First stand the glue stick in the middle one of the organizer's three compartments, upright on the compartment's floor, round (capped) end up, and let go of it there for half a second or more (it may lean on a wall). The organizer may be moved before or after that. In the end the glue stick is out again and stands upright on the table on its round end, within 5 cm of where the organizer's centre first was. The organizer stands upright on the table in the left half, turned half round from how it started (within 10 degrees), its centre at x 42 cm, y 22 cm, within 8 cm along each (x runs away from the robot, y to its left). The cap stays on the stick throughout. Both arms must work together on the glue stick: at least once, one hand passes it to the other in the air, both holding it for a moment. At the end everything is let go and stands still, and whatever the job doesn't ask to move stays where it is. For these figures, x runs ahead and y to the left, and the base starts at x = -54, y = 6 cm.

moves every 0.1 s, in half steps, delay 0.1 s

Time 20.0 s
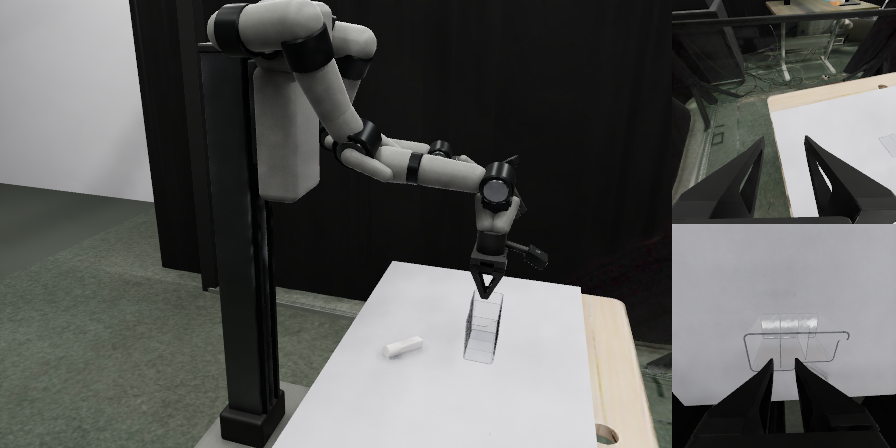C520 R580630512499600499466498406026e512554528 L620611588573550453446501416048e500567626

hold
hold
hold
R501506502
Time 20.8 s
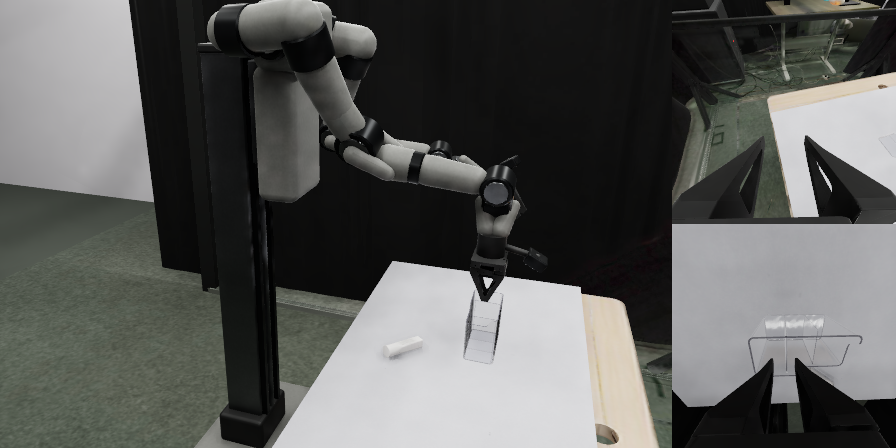C520 R580633513499600500465500406026e514553529 L620611588573550453446501416048e500567626

R504514501501500497500e511486509
R506510500e511488513
R506510506
R502512506
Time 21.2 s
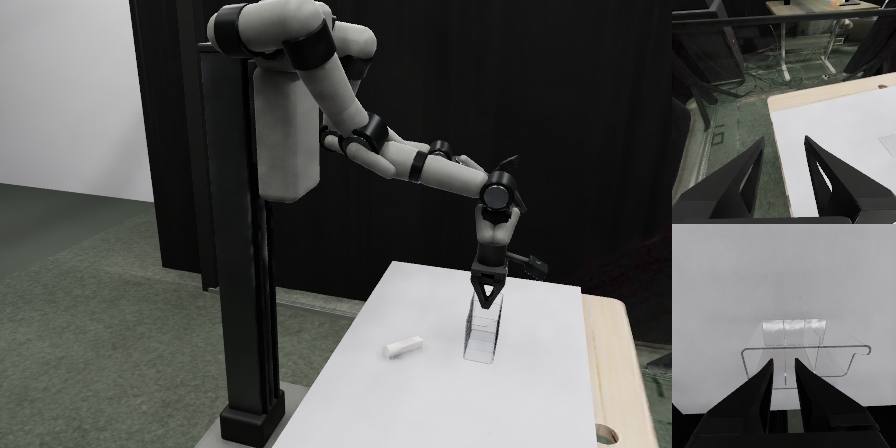C520 R581637513500600500465500406026e516551529 L620611588573550453446501416048e500567625

R499512498
R505506496
R503502495
R501500496
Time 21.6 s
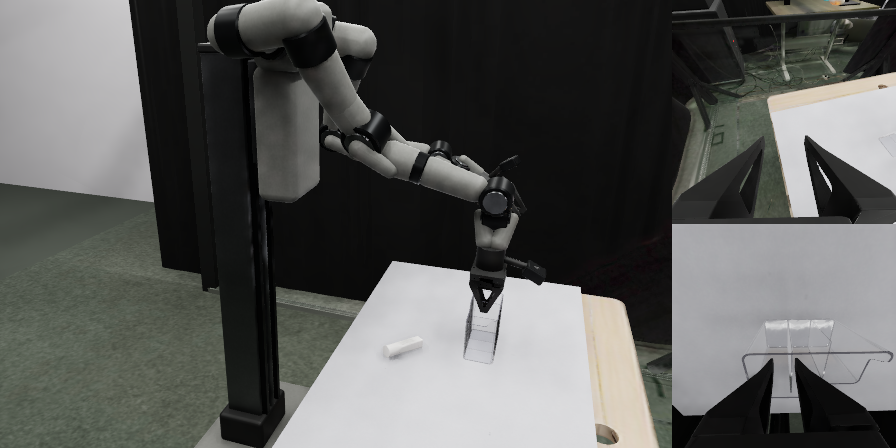C520 R581639514500600501465501406026e517549529 L620611588573550453446501416048e500567625

R501500496498500501495
R501500496498500501495
R501498496498500501490
R501496496498500501490
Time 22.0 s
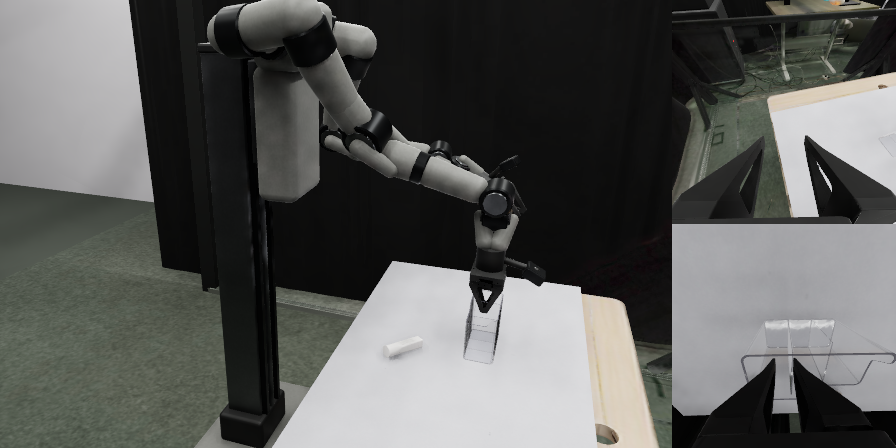C520 R580640514499600502465501406019e517549528 L620611588573550453446501416048e500567625

R501498496498500501492
R499498498500500500494
R500498500500500500495
hold
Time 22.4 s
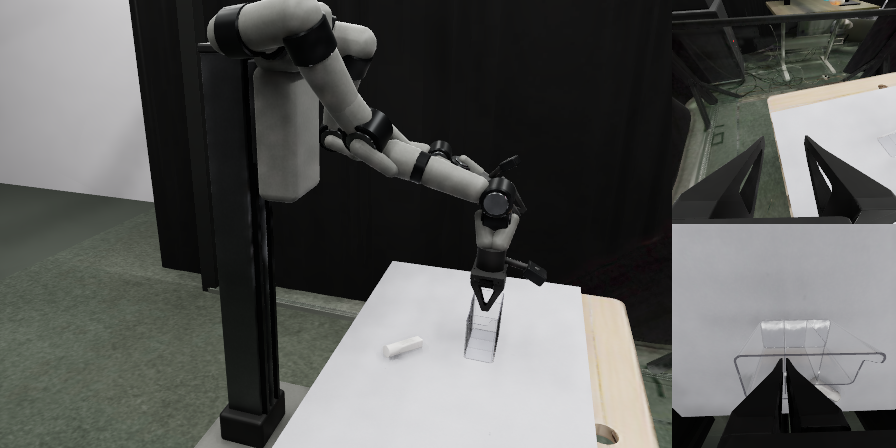C520 R581640514499600501465501406003e518549528 L620611588573550453446501416048e500567625

hold
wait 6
R500486500500498500500
R500472500500496500500
R499456504499490498500
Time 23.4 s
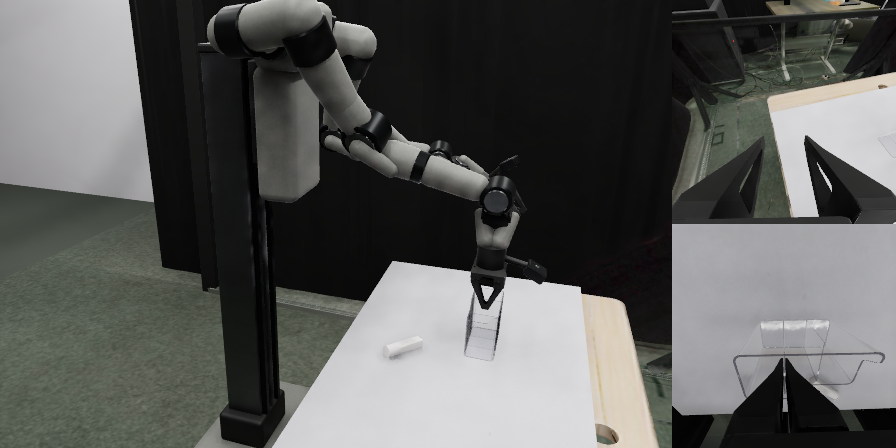C520 R581638514499600501466500406002e517550529 L620611588573550453446501416048e500567625

R497448509497484499500
R492470513498486501500
R489494516501488502500
R490502509501466502500
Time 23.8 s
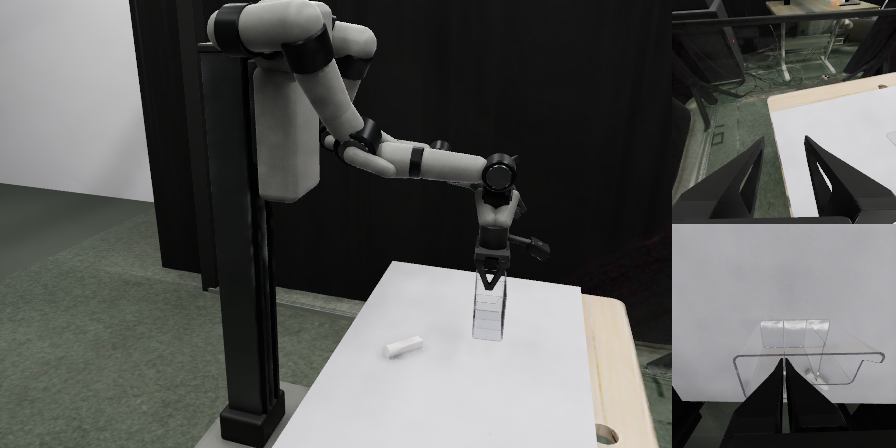C520 R582629516501600499476499403002e513553529 L620611588573550453446501416048e500567626

R495500504501442502500
R494500483498426501500
R493500471496418501500
R495502466494416502500
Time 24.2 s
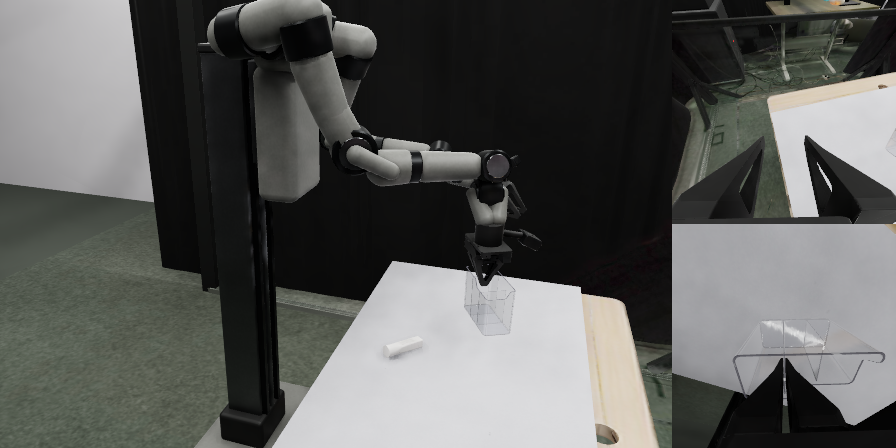C520 R581630522501600503521502402002e511552513 L620611588573550453446501416048e500567626

R500496462494416500500
R507490470497416497500
R505490475497416499500
R504492480496416499500
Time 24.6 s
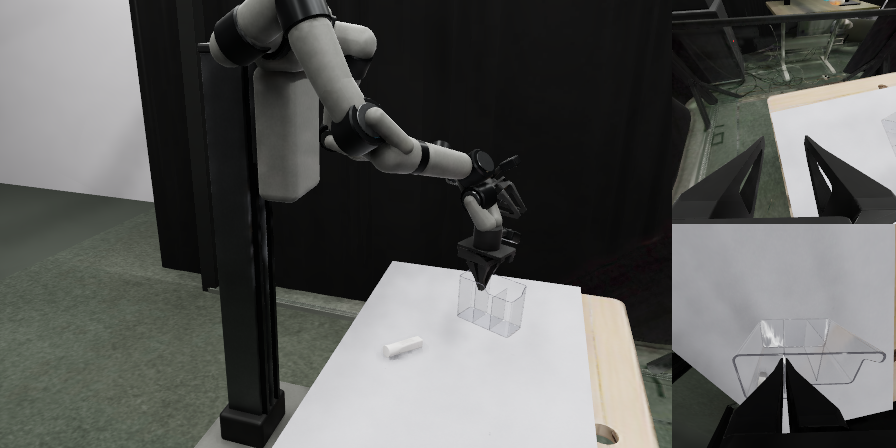C520 R580631520500600502576501435002e513539496 L620611588573550453446501416048e500567626

R506490481497416499500
R505492482497414499500
R501494479496414499500
R500496481496416501500
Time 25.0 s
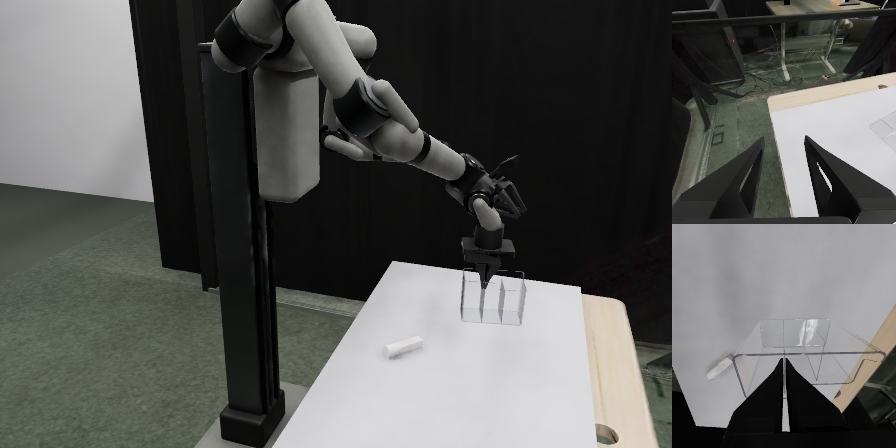C520 R580630520500600502600500494002e514529490 L620611588573550453446501416048e500567626

R501496485498416501500
R502496487497424499500
R501496489497434499500
R501498510498456501500
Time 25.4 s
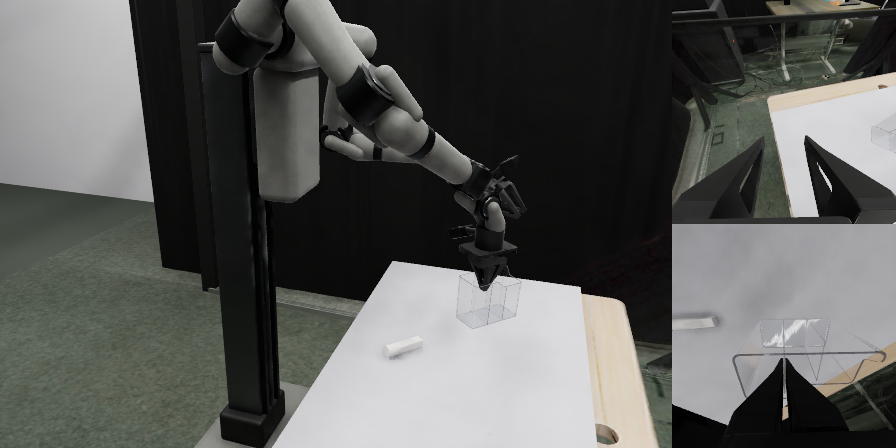C520 R580630517499600501586500551002e515524488 L620611588573550453446501416048e500567626

R503496535500474500500
R498500564502472499500
R495502575502466499500
R498502558502476499500
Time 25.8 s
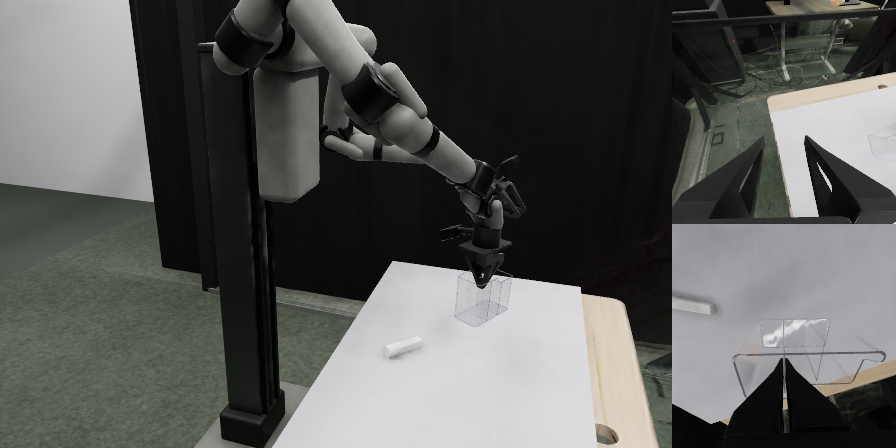C520 R580630524499600500572501569002e517524492 L620611588573550453446501416048e500567626

R496502554502476499500
R492506559500470500500
R494506552502478499500
R496502564504476499500
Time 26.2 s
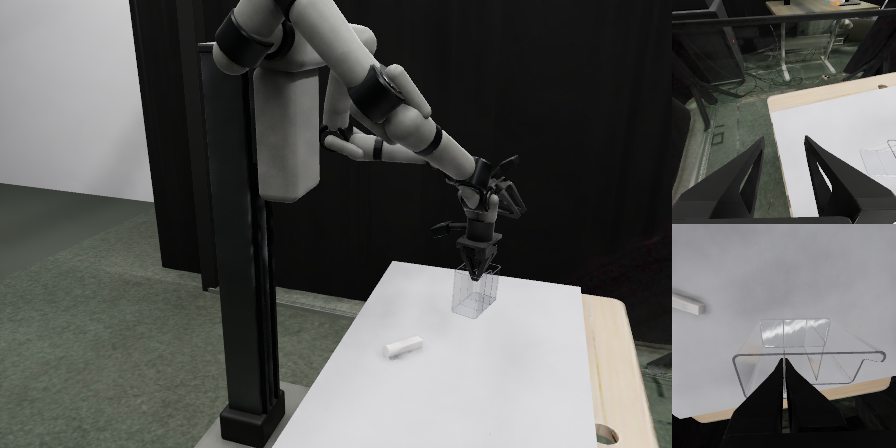C520 R579631534500600500558500581002e520525497 L620611588573550453446501416048e500567626

R493504561500470500500
R496502552500476500500
R496504552503480501500
R497510541503482501500
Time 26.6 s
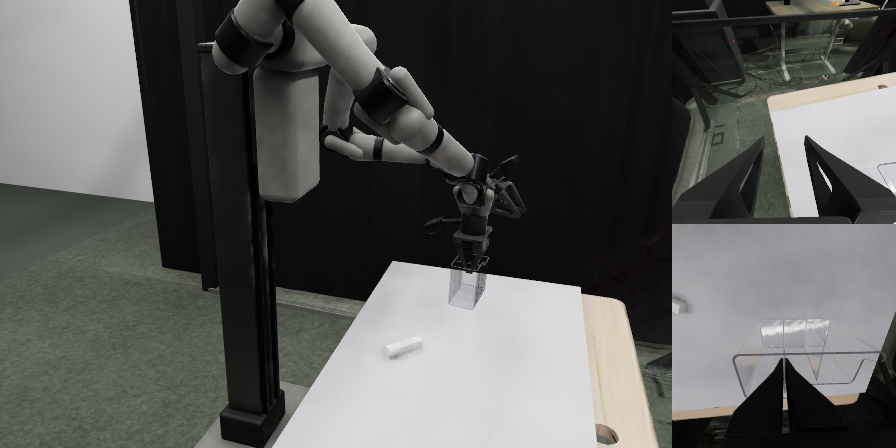C520 R578632544500600500543500590002e522526504 L620611588573550453446501416048e500567626

R495510537502484499500
R497502535504490499500
R499506521
R501514508
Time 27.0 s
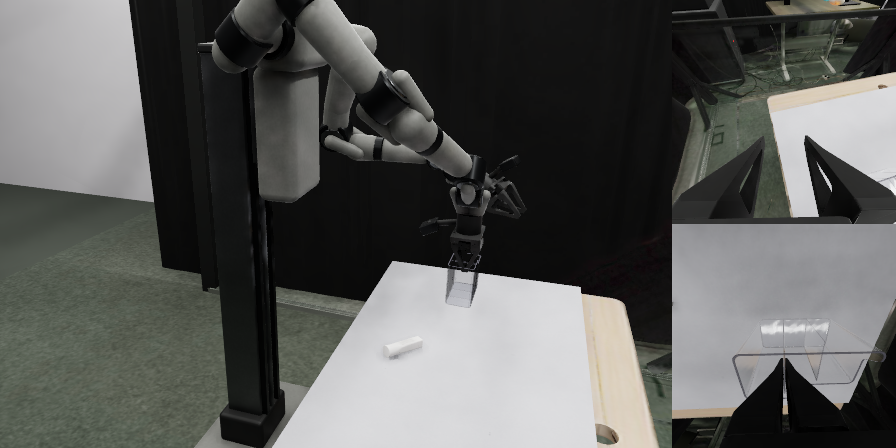C520 R577634550500600500535500594002e523528509 L620611588573550453446501416048e500567626

R499516504
R499512511503498501500
R501510515
R500506513
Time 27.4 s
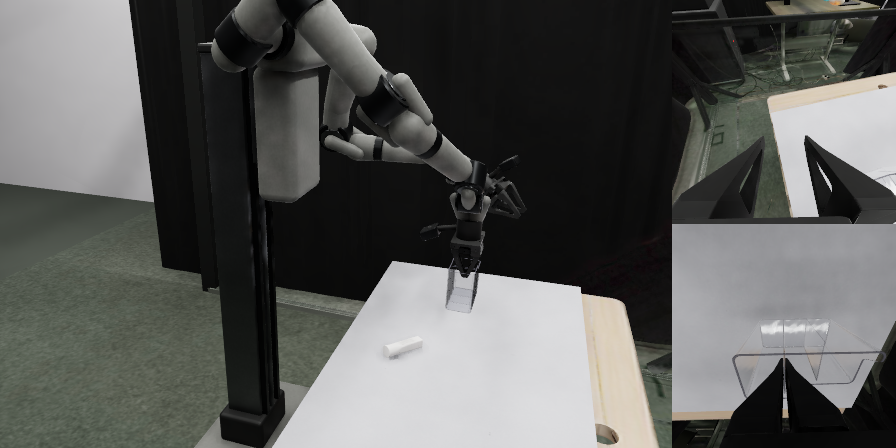C520 R577638550500600499534501594002e524529512 L620611588573550453446501416048e500567626

R499504509
R502504506
R500502506
R499498509
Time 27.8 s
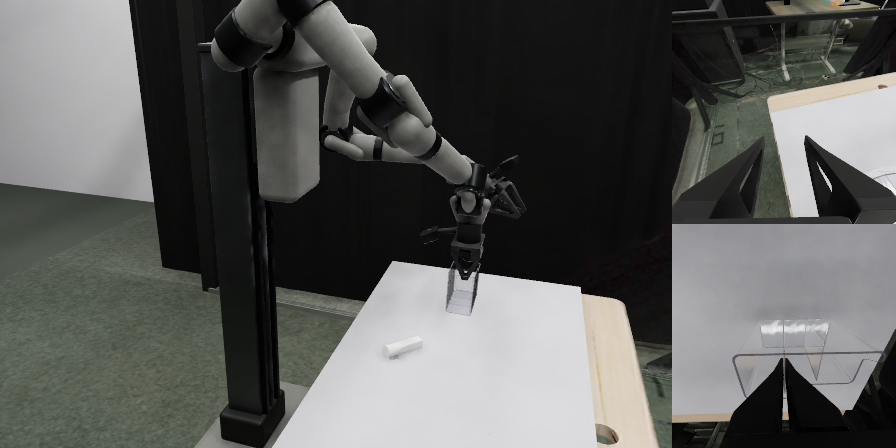C520 R578639550500600500534501594002e524530514 L620611588573550453446501416048e500567626

R501498508
R499498504
R499496509
hold
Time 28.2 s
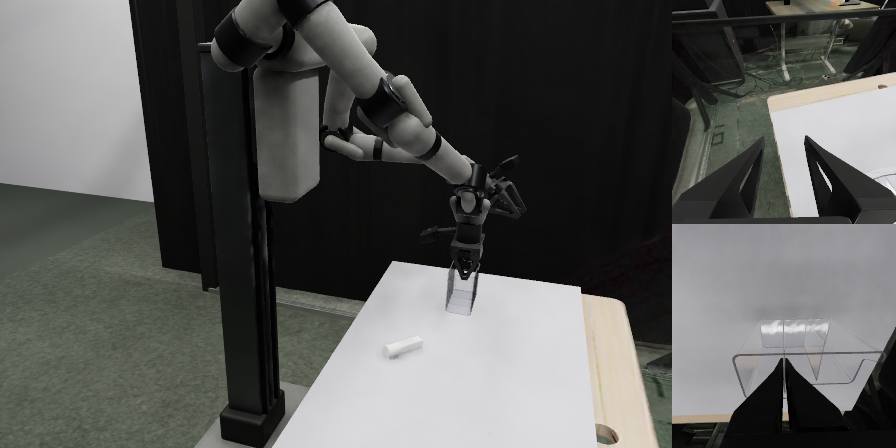C520 R577639550500600500534500594002e524530515 L620611588573550453446501416048e500567626

hold
hold
hold
R500500500500500500526
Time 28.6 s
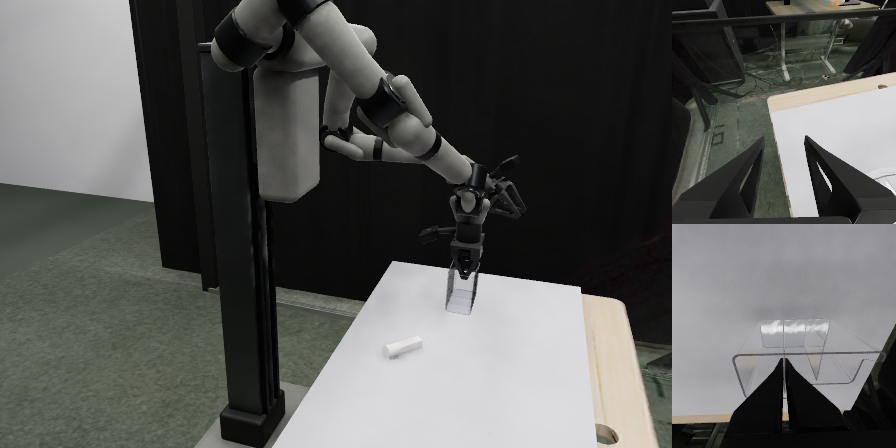C520 R577639551500600500534500594002e524530515 L620611588573550453446501416048e500567626

R500500500500500500526
R499500498498500501516
hold
hold
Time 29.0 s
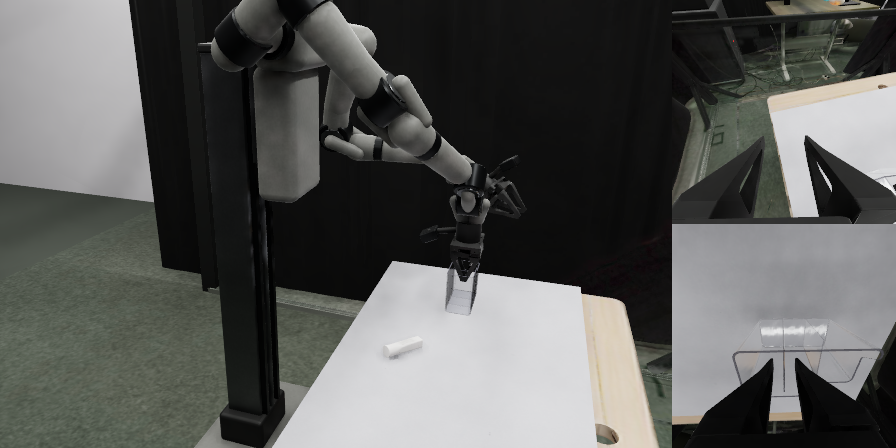C520 R578639551500600500534500594026e524530515 L620611588573550453446501416048e500567626

hold
hold
R500482500
R500464500
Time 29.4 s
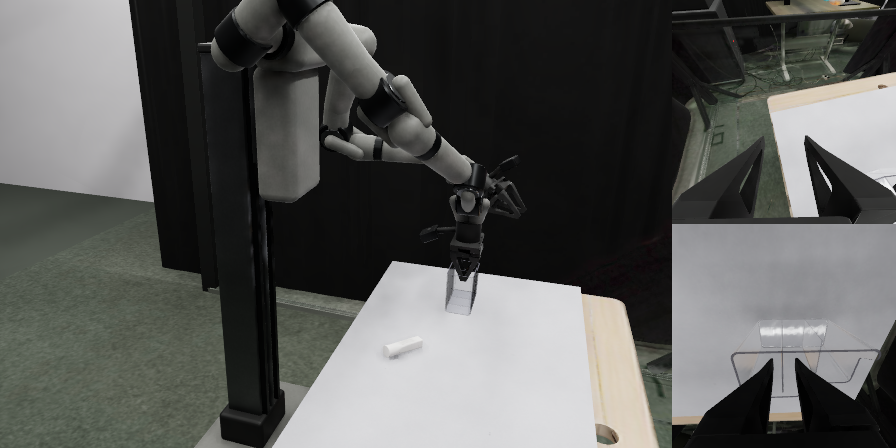C520 R577639552499600501534500594026e524529514 L620611588573550453446501416048e500567626

R498446488499504498500
R495442466497510497500
R476466438496524499500
R464490421496534501500
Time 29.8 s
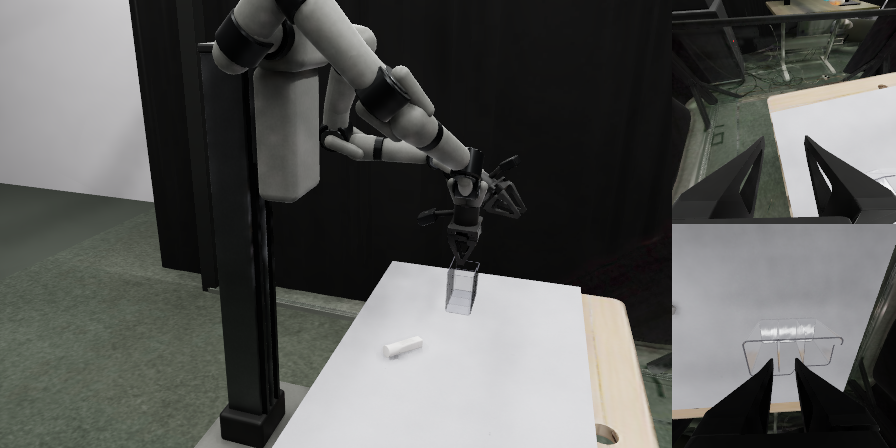C520 R576629552500600503538497593026e522526504 L620611588573550453446501416048e500567626

R454504416496536501500
R449506420494538502500
R461500439496530501500
R474498454498520501500
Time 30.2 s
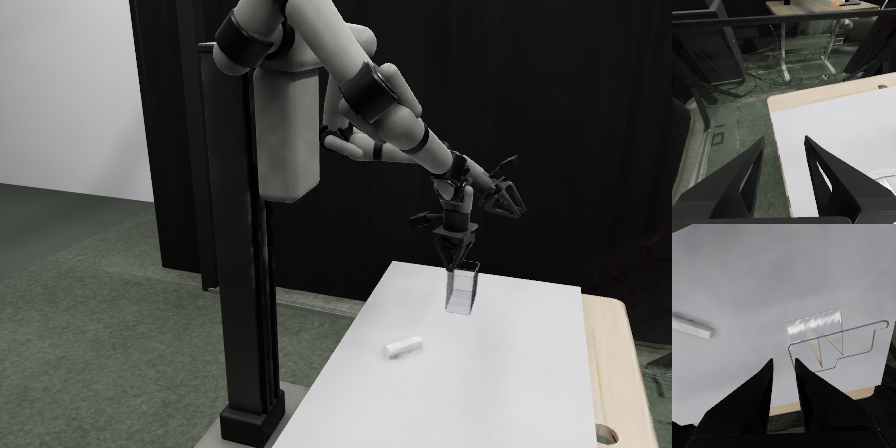C520 R567629540500600501559499581026e515524490 L620611588573550453446501416048e500567626

R487498473498540501500
R494500487498564501500
R491502499501584502500
R491502499503594503500
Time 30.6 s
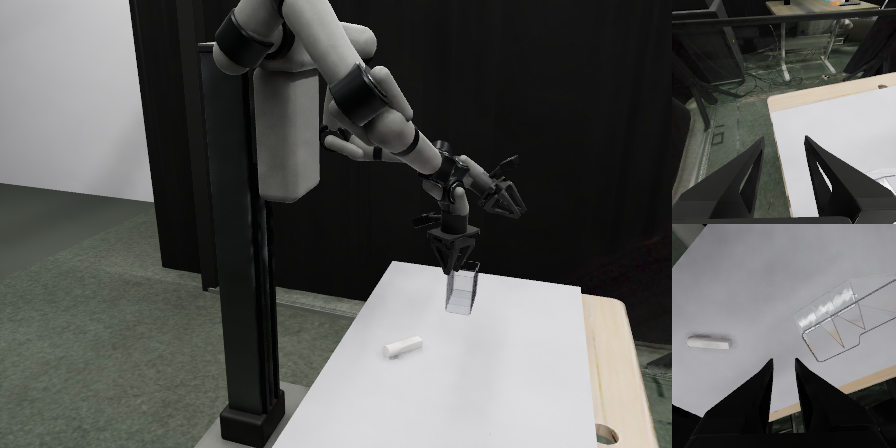C520 R566628535501600499584499554026e511525485 L620611588573550453446501416048e500567626

R491502497501596504500
R491504497501596502500
R492504507502584499500
R493500517504572501500
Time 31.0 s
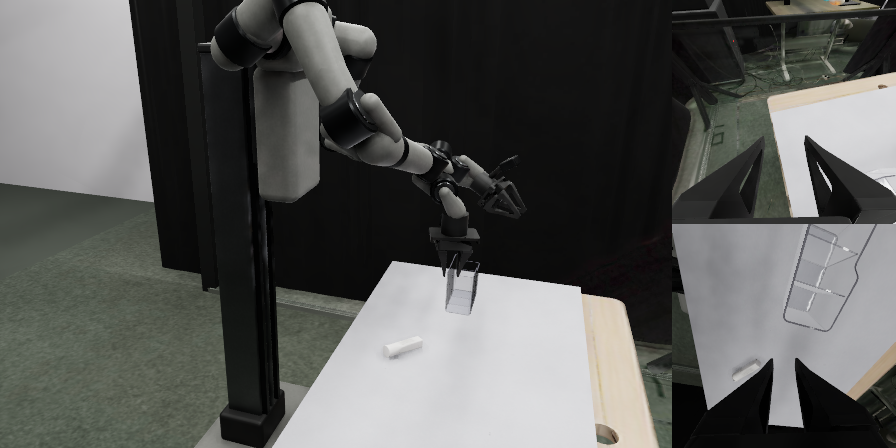C520 R565629532500600498599499487026e508535487 L620611588573550453446501416048e500567626

R485500501503548501524
R477502487502524499524
R463504464501526502513
R451510434499536503500
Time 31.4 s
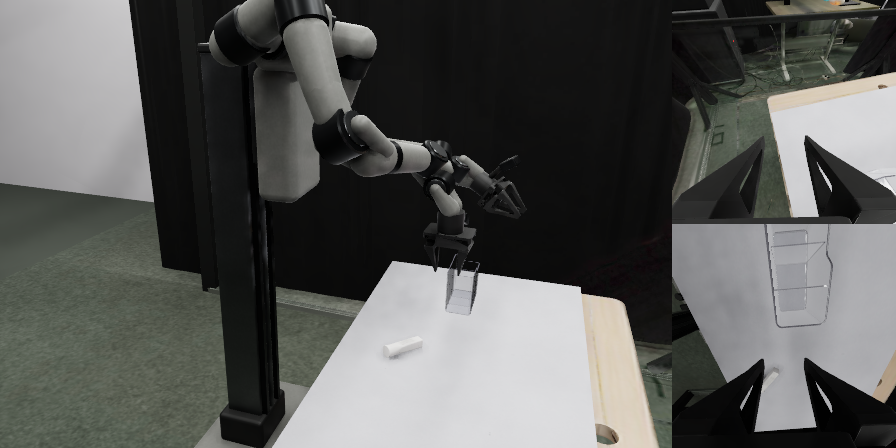C520 R563628533501600501590500457049e504542489 L620611588573550453446501416048e500567626

R463510451499524503500
R458512455499522503500
R459506450500530500500
R464508455497524503500
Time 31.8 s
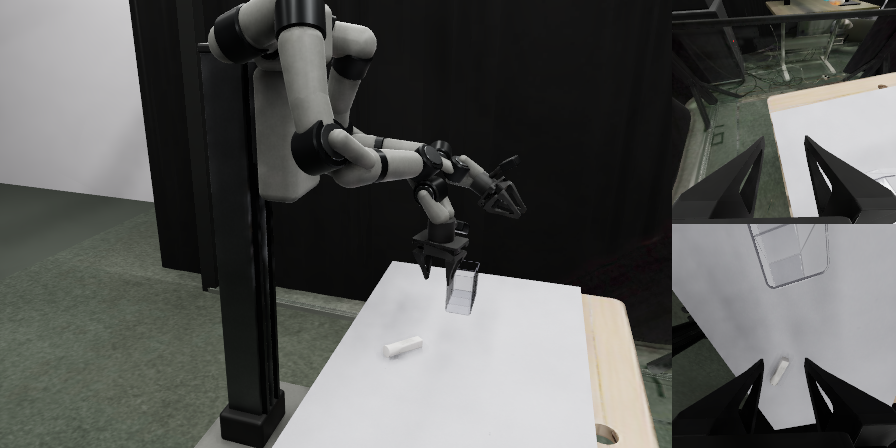C520 R557629524502600501580499440050e495547485 L620611588573550453446501416048e500567626

R457526457497522505500
R462534460501526502500
R459534459499524503500
R459534465499520504500
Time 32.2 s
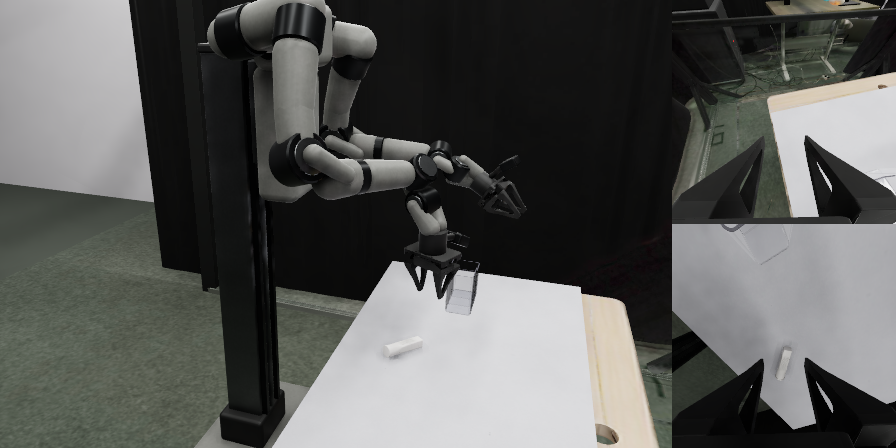C520 R551633516501600500569499427050e486552484 L620611588573550453446501416048e500567626

R467528471501520502500
R473526469498518501500
R474524477499512503500
R480518483501510502500
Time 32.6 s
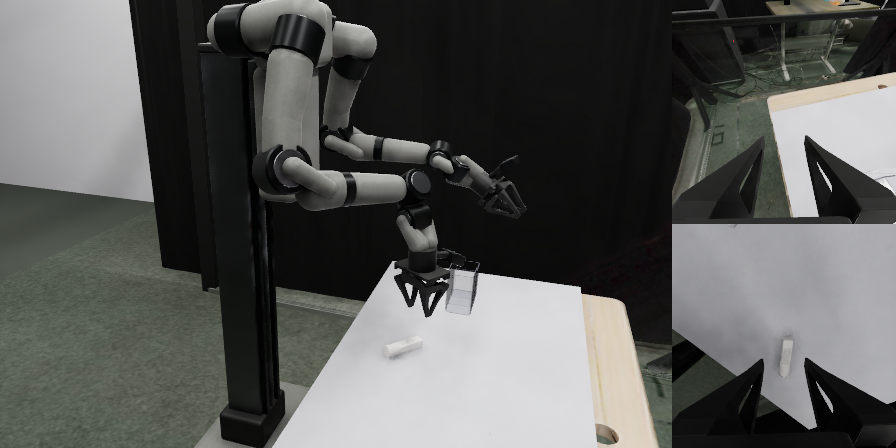C520 R545639510500600500558500419050e479556485 L620611588573550453446501416048e500567626

R489508487500506500500
R490508489500506500500
R491508490
R491508486498506501500e494496494
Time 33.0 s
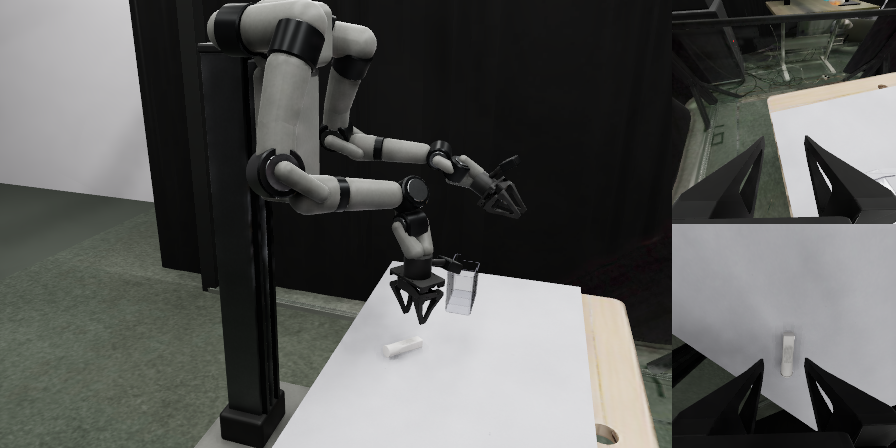C520 R543642508499600501554501416050e476558486 L620611588573550453446501416048e500567626

R490508489498506501500e496496495
R493506484497506499500
R493506479497506499500
R488506489
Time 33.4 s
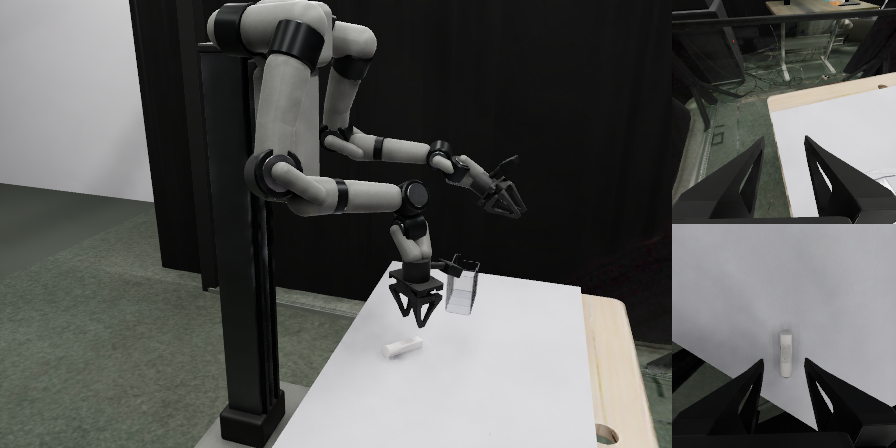C520 R542643506500600500551500414050e475558486 L620611588573550453446501416048e500567626

R492504496
R498500494
R498498494
R498498494
R498500494
R498500494
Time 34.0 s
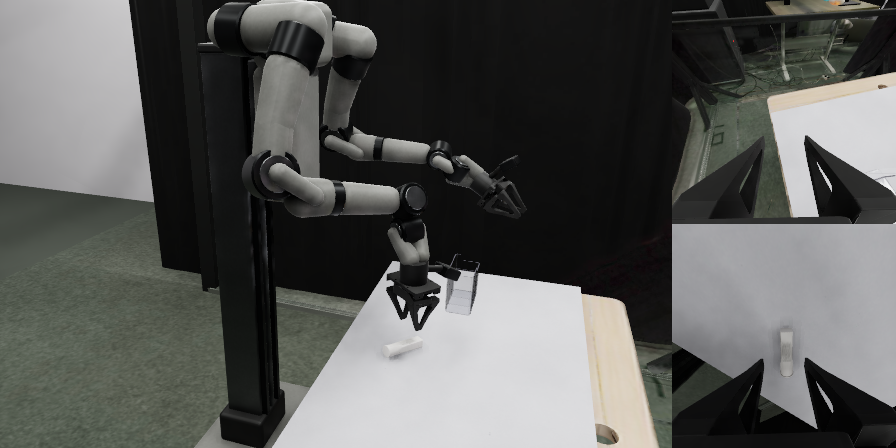C520 R541644506500600500550500413050e474558486 L620611588573550453446501416048e500567626

hold
hold
hold
hold
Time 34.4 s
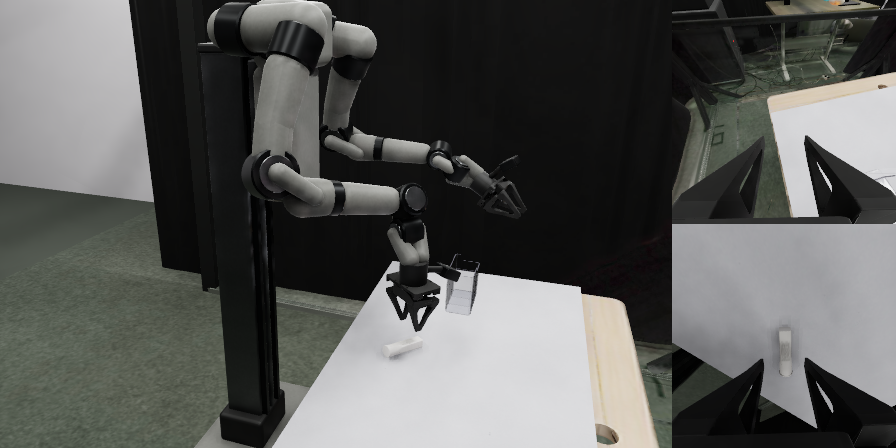C520 R541644505500600500550500413050e474558486 L620611588573550453446501416048e500567626

hold
R502508499500500500495
R503518497500500500495
R501528497
R505528503
R506526504
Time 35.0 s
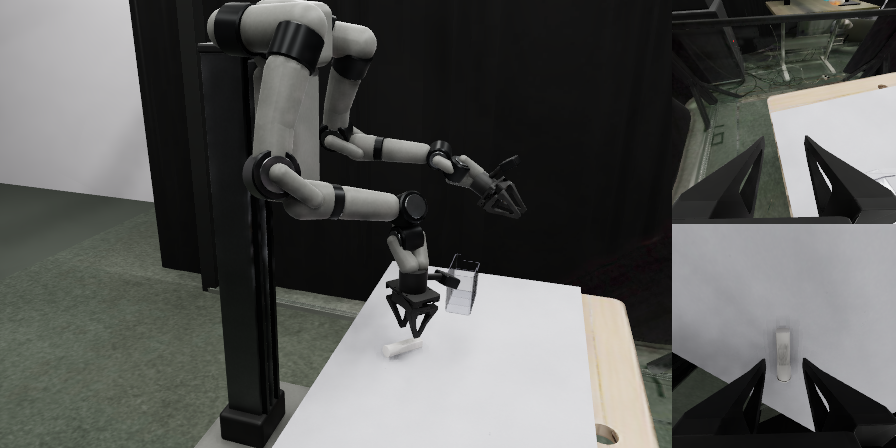C520 R540648504499600500550500413045e475559487 L620611588573550453446501416048e500567626

R507520502
R507510502
R506508504
R505510503
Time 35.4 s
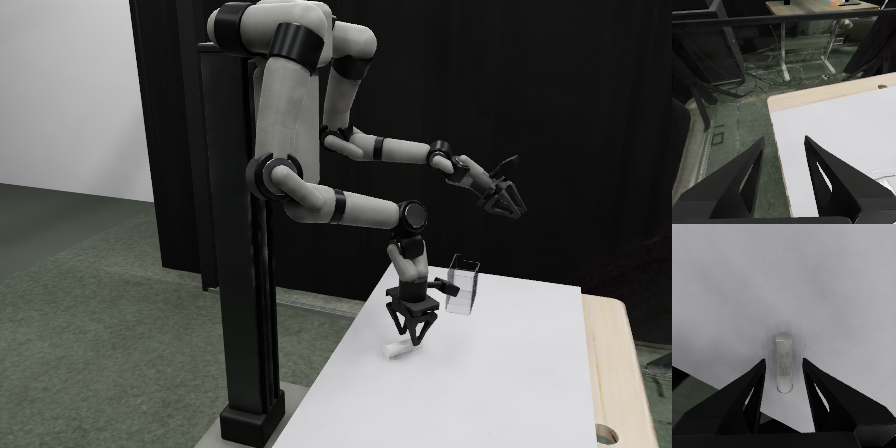C520 R540652504499600500550501413045e475560489 L620611588573550453446501416048e500567626

R505512503
R505512503
R505508503
R505504503
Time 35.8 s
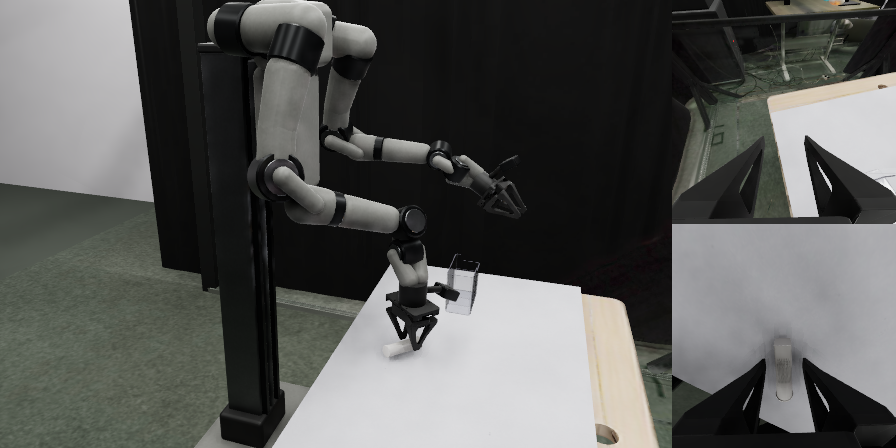C520 R540655504499600500550501413045e476560490 L620611588573550453446501416048e500567626

R505502503
R507500502500500500495
R505498503500500500495
R505496503499500498495
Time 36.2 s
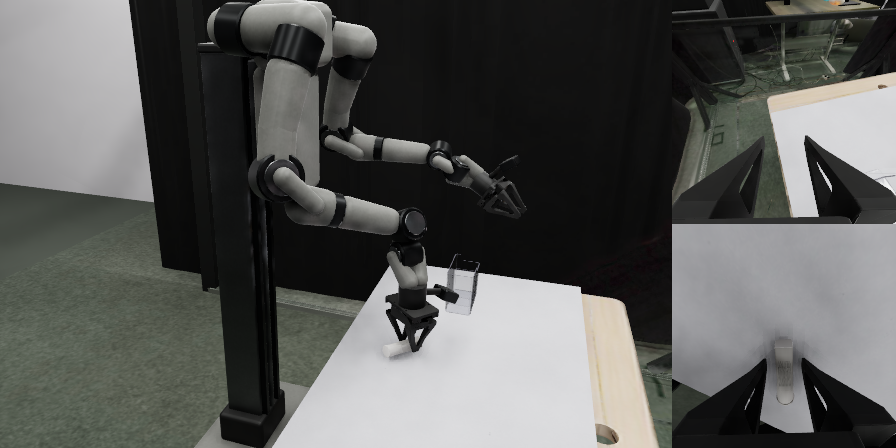C520 R540656504499600500550501413041e476561490 L620611588573550453446501416048e500567626

R505496503499498498495
R504498501500498500495e508494498
R503498503500500500495
R503496503500500500495
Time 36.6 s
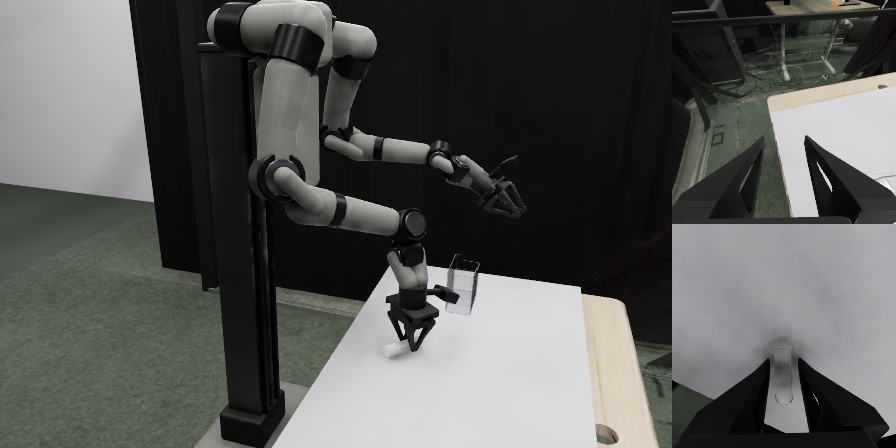C520 R541656504499600500550500413033e476561490 L620611588573550453446501416048e500567626

R500498506500500500495
R499498504502500499495
R499500504500500500495
R498500501501500502495
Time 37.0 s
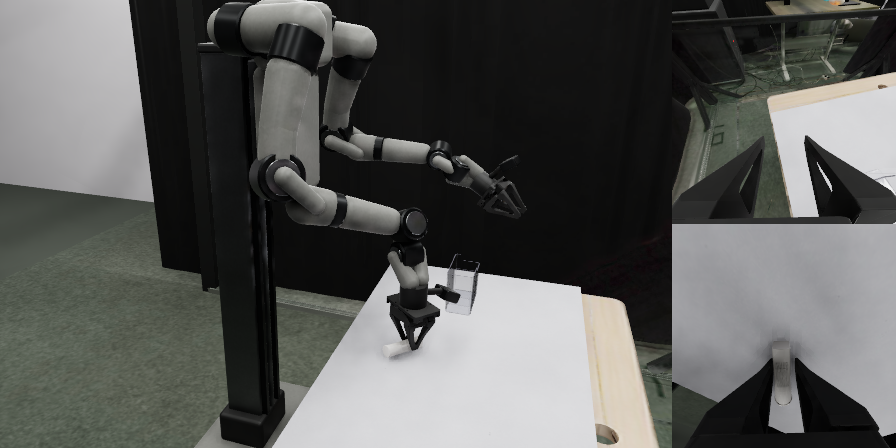C520 R541656504500600500550500413025e477561490 L620611588573550453446501416048e500567626

R501498502500500500495
R500498500500500500495
R500498500500500500495
R500498500500500500495
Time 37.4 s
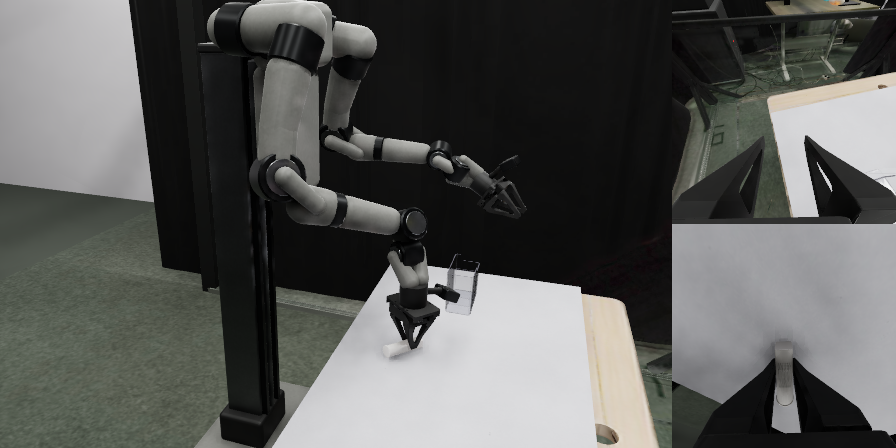C520 R541656504500600500550500413020e477561490 L620611588573550453446501416048e500567626

R500500500500500500495
R500500500500500500508
hold
hold
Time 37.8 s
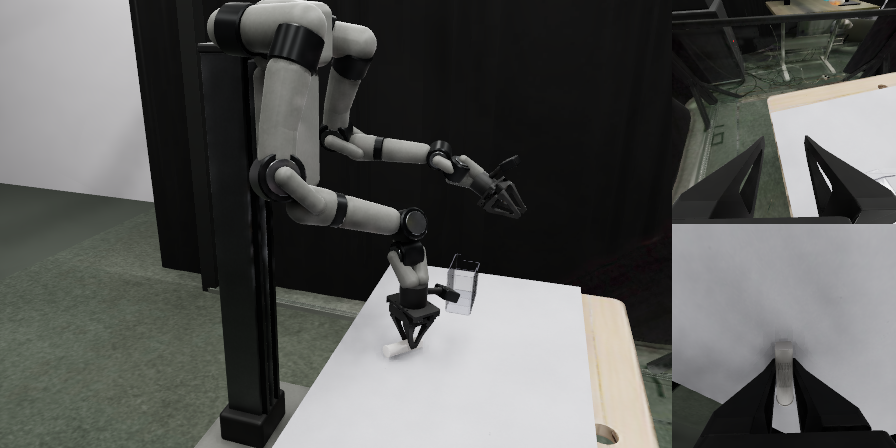C520 R541656504500600500550500413020e477561490 L620611588573550453446501416048e500567626

hold
R500486500
R500476500
R506456500502504499500
R510444492503510501500
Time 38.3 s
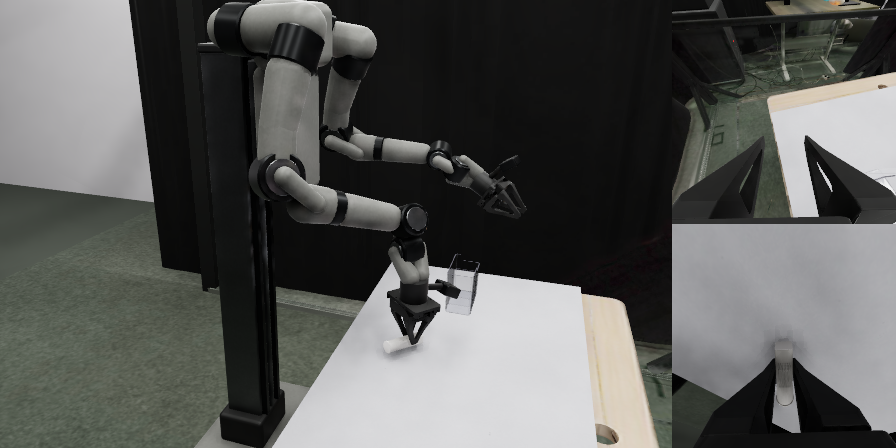C520 R541653506500600501549501413020e477560490 L620611588573550453446501416048e500567626

R525448494508520499500 L499498498
R540458493512528498500 L499498496
R545466502514532498500 L491498484501504496500
R549466520518532498500 L480500471501506491500
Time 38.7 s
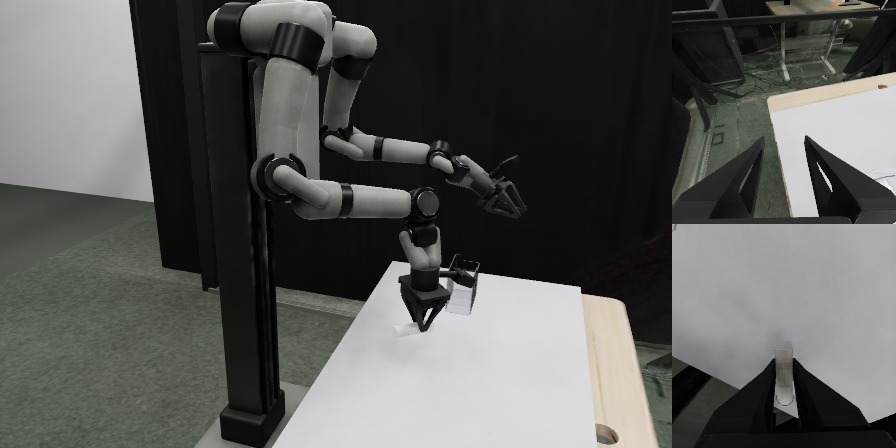C520 R547644503500600505535505406020e478560490 L620611588573550453445501416048e500567625

R545470517518530498500 L466502452502508487496
R544472511516530499500 L456506443503508484500
R526482508511520501500 L465504457503504489500
R525484511511520501500 L469502462503504489500
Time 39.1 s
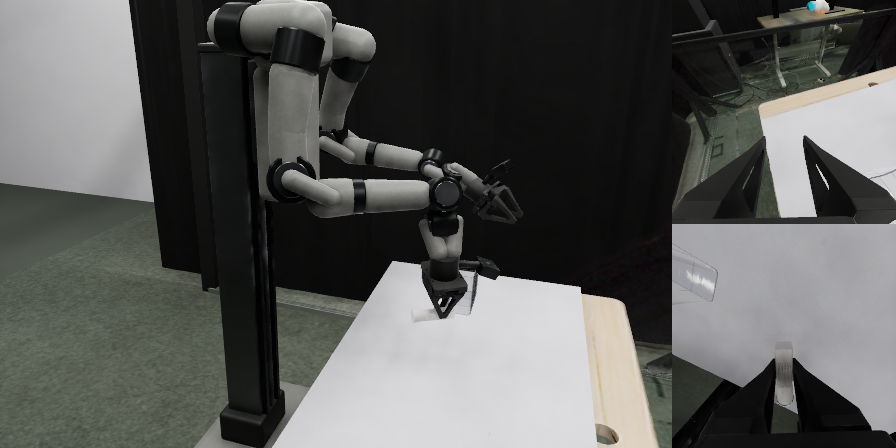C520 R557637505505599516515515402020e482563496 L614612578574544449441507420045e496568625

R530480507513526500500 L465498450505506482500
R528480503510522499500e518502517 L462502449502508487500
R530480509512520498500e521500518 L462504454503506489500
R532478502513524500500 L463496451505506482500
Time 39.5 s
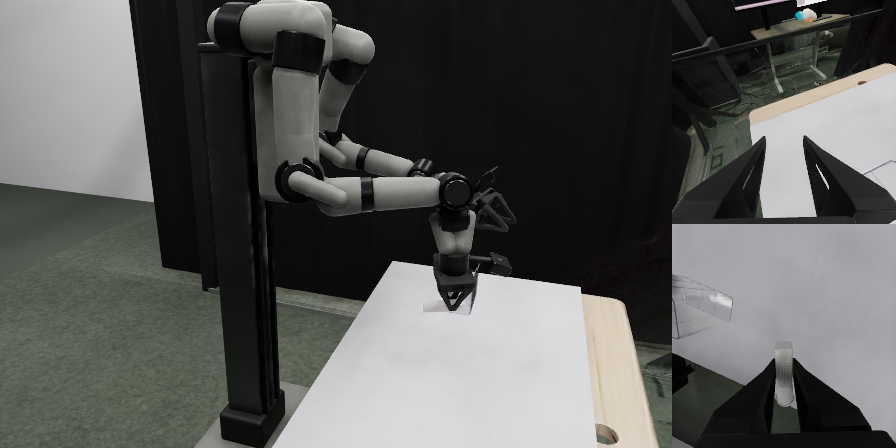C520 R562634508508597523501523403020e486564501 L608613569576538447438515423045e492569623

R529480499508522499500 L464498449501508485500
R533476504510520499500 L462506454502506487500
R535476503513526500500 L463502451505506484500
R532478500508522499500 L461508452503506489500
